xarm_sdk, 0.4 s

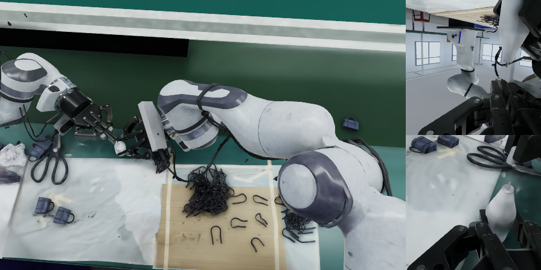R 502 245 38, -28 85 -45, 89 41 20, 31. L 492 247 126, -58 -80 -13, 81 -58 -3, 5. Camera 95 -28 1019, 43 3 -90, 8 -100 0
right.set_servo_cartesian([502.4, 245.1, 38.5, 155.8, -60.4, 135.8])
right.set_gripper_position(303)
left.set_servo_cartesian([492.3, 247.0, 126.1, -165.3, 82.2, 69.1])
left.set_gripper_position(45)

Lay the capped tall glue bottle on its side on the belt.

right.set_servo_cartesian([496.8, 241.4, 38.5, 152.9, -60.3, 138.3])
right.set_gripper_position(1)
left.set_servo_cartesian([489.5, 233.8, 121.4, -178.5, 81.7, 54.3])
left.set_gripper_position(1)
